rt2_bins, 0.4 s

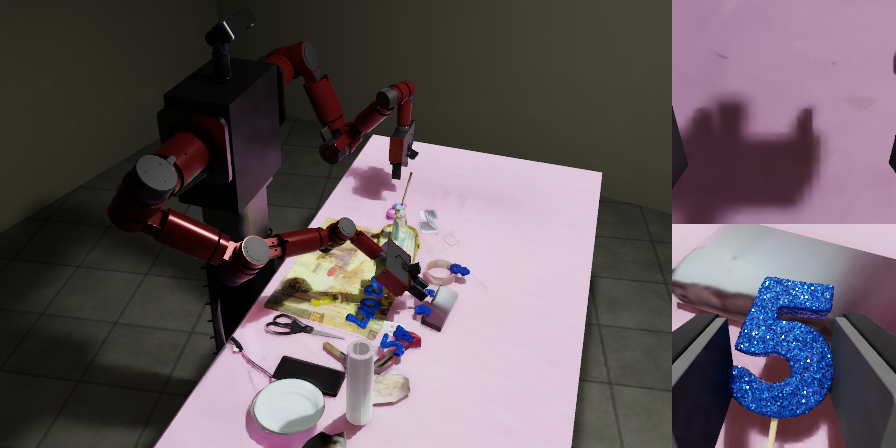R 579 -55 40, 75 13 -65, 21 -98 5, 33. L 377 433 113, -1 -1 -100, 1 -100 1, 78. Camera 870 -1535 1276, -28 78 -56, 94 34 0

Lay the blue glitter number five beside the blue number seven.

0 108 120 165 128 128 128 174 128 128 128 128 128 128 1
